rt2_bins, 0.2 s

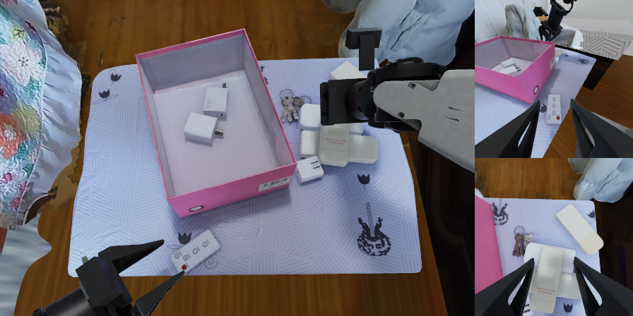R 600 -252 71, 51 -8 -85, -11 -99 2, 66. L 379 72 90, 43 -83 -35, -89 -46 0, 50. Base. Camera 320 -25 551, 39 -5 -92, -16 -99 -1

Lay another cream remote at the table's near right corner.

0 125 129 138 129 121 110 65 128 128 128 128 128 128 108 128 128 128
